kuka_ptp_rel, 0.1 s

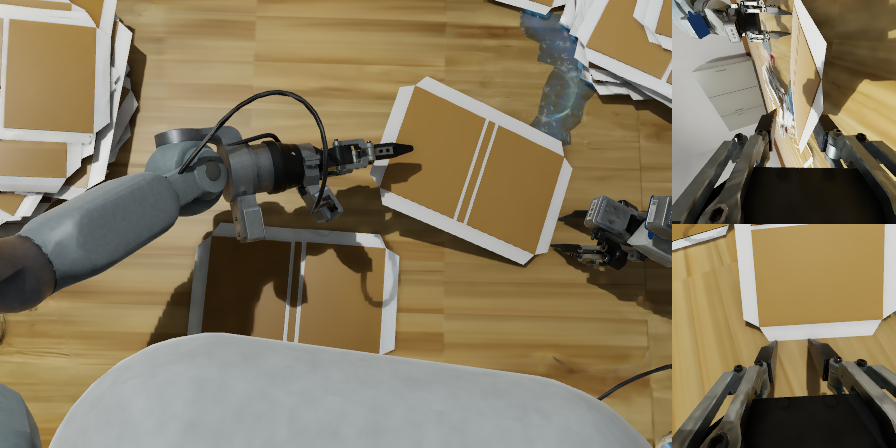R joints -49 50 -7 52 -2 15 -54, 372 -279 11, 11 56 -82, 98 -20 0, 40. L joints 40 -61 37 -56 82 -19 -33, 431 -28 108, 34 -89 -32, 6 36 -93, 39. Camera 101 11 1200, 20 3 -98, 14 -99 0

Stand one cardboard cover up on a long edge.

R: GRIP(39.6)
L: PTP_REL {A1 0.02, A2 0.01, A3 0.03, A4 -0.11, A5 0.06, A6 0.13, A7 0.06}
L: GRIP(39.6)
